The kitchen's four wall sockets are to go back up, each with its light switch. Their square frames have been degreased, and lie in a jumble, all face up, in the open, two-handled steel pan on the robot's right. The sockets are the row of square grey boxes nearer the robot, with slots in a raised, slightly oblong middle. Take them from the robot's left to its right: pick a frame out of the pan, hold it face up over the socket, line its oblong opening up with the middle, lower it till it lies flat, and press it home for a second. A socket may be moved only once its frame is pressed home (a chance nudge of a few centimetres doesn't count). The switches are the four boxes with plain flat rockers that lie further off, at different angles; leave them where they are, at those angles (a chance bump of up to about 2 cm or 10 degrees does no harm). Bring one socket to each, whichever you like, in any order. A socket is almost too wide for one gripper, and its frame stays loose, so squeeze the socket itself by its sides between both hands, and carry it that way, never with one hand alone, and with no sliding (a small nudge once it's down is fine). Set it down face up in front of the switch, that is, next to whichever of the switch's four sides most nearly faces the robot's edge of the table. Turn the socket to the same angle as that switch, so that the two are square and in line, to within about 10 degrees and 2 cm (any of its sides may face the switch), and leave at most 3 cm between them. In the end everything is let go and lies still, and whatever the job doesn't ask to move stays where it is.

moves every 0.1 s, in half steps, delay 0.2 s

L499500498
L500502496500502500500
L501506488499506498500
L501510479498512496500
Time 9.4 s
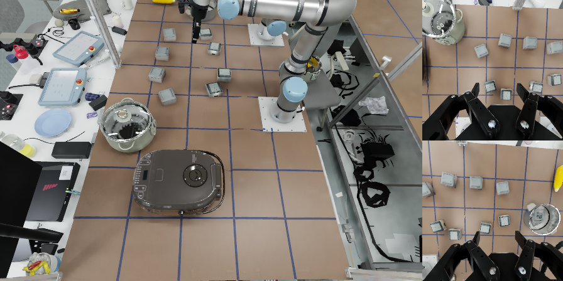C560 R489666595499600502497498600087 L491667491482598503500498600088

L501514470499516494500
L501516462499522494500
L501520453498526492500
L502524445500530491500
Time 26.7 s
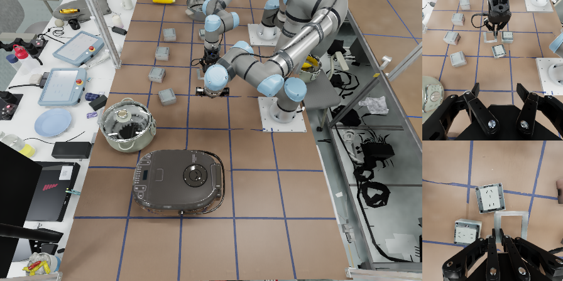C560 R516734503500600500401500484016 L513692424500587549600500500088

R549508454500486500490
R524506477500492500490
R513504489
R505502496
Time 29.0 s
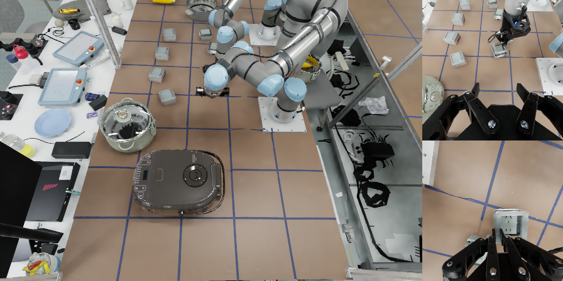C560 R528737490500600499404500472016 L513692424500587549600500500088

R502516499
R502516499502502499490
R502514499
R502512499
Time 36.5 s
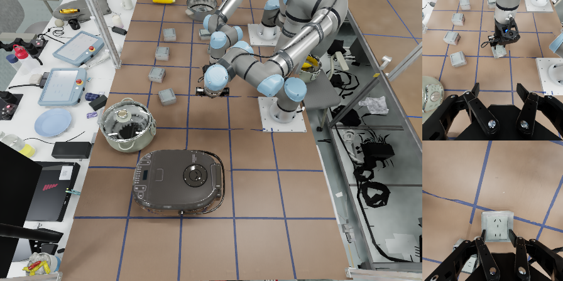C560 R520740487500600500404500473061 L513692424500587549600500500088

R494432574500528500500
R497452553500520500500
R497472530500512500500
R499484516
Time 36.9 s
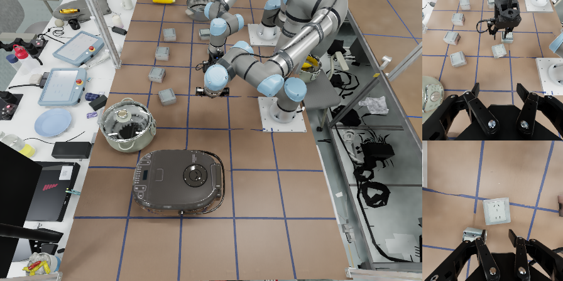C560 R520730497500600500401500485061 L513692424500587549600500500088

R497492508
R498494505
R499496503
hold
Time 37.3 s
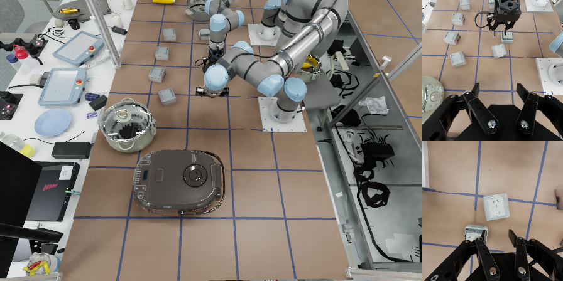C560 R520728499500600500401500489061 L513692424500587549600500500088

hold
hold
hold
hold
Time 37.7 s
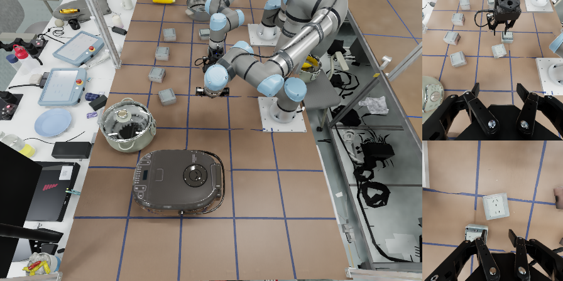C560 R520728500500600500401500489061 L513692424500587549600500500088

R492500506
R473500527500506500500
R442498560500514500500
R407498601500526500500
R375494649500536500500
R348494698500548500500
R376494666500540500500
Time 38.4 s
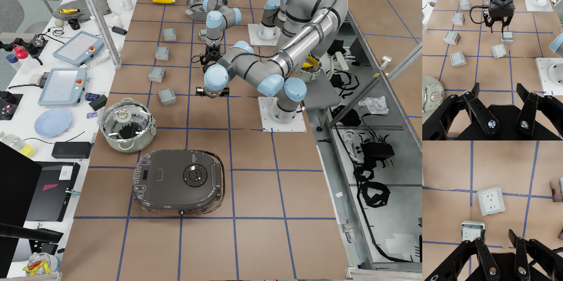C560 R514727506500600500400500495061 L513692424500587549600500500088

R367494701500546500500
R363492742500554500500
R391494701500544500500
R386492748500554500500
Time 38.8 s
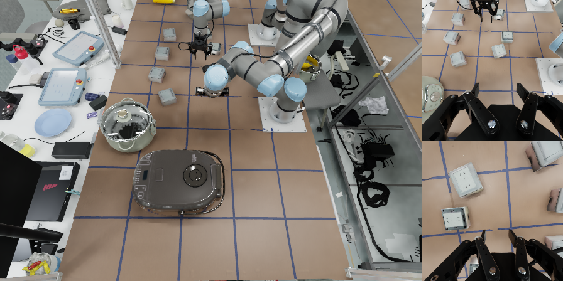C560 R497727528500600500401500513061 L513692424500587549600500500088

R420494686500540500500
R416492742500552500500
R420492796500562500500
R439494748498552501500
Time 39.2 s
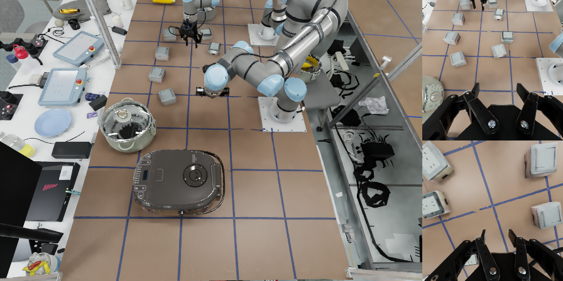C560 R483726555501600500405500533061 L513692424500587549600500500088

R449492795498560501500
R469494718498544501500
R482492767500554500500
R492494702500542500500
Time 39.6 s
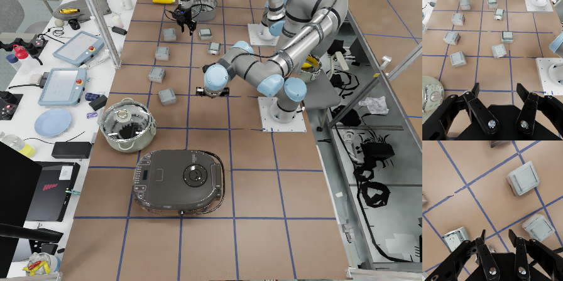C560 R475725587501600500416501553061 L513692424500587549600500500088

R507494755500554500500
R531492794500562500500
R531494743500552500500
R553494770500558500500
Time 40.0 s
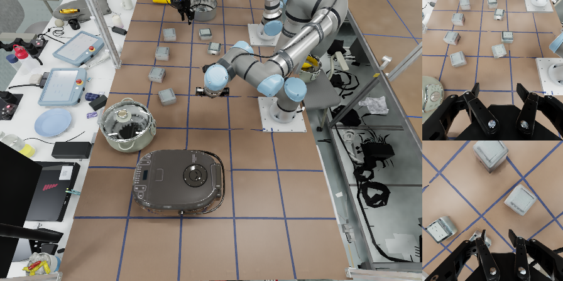C560 R473724615501600500428501570061 L513692424500587549600500500088

R545496696500544500500
R567494721500550500500
R588494738501556502500
R575494693501546502500
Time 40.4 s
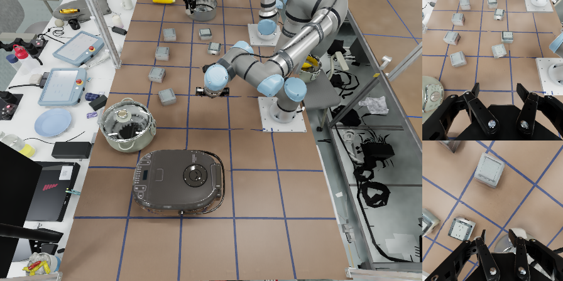C560 R478724646501600500446501584061 L513692424500587549600500500088

R593494702501548502500
R603494695501548502500
R612494690500550500500
R612496674500548500500
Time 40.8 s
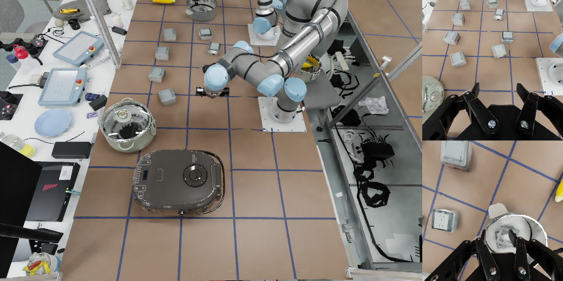C560 R488723671500600500464500593061 L513692424500587549600500500088

R600496645500540500500
R578498604500530500500
R552498566500520500500
R529500537500512500500
